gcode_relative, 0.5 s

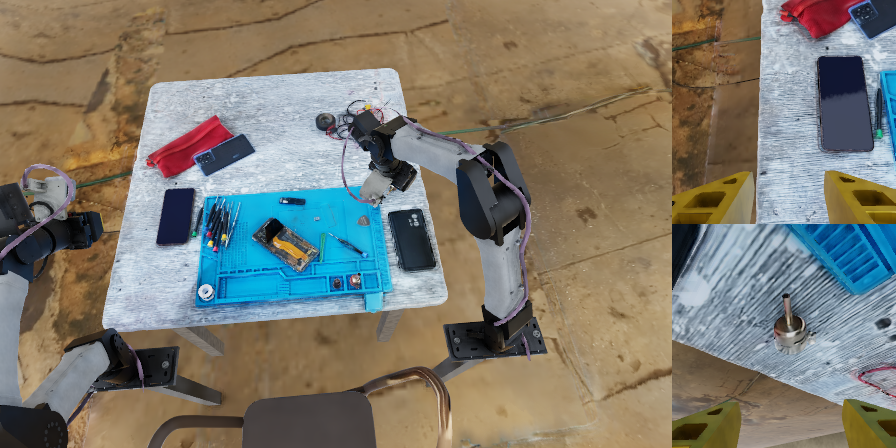R 410 -233 80, 33 -29 -90, 69 73 2, 51. L 254 435 215, 69 0 -72, 0 -100 0, 35. Camera -168 -43 896, 48 -3 -88, -8 -100 -1

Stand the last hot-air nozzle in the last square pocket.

T1 G91 G1 X5.3 Y-3.3 Z-7.1 A0.1 B0.0 C0.8 S51.3
T2 G91 G1 X0.0 Y0.0 Z0.0 A0.0 B0.0 C0.0 S35.3
